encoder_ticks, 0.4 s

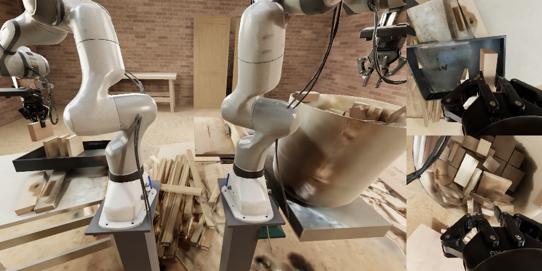R joints -38 -22 -33 -115 -14 94 -3, 79 -675 432, -6 2 -100, 90 44 -4, 33. L joints 30 20 28 -110 -2 120 59, 309 722 173, -18 -3 -98, -1 100 -3, 24. Camera -531 2 533, 89 -8 -45, -8 -100 3
1615,1801,1672,745,1884,3113,2013,33,2388,2280,2369,801,2026,3418,2715,24

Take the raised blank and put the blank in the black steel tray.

1607,1825,1618,725,1868,3196,1948,32,2409,2358,2364,798,2003,3499,2712,0
